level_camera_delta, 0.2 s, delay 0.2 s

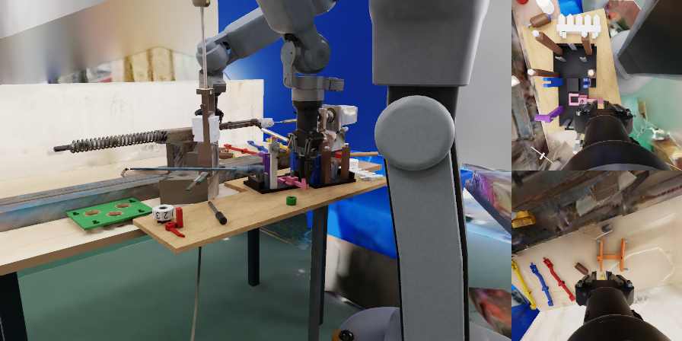R -163 236 1319, -11 95 28, -93 0 -38, 28. L 121 258 933, 0 100 0, 48 0 -88, 18. Camera 307, 0 25 97, 100 0 0

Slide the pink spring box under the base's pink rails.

R500500500500500500499 L497501508500500500495
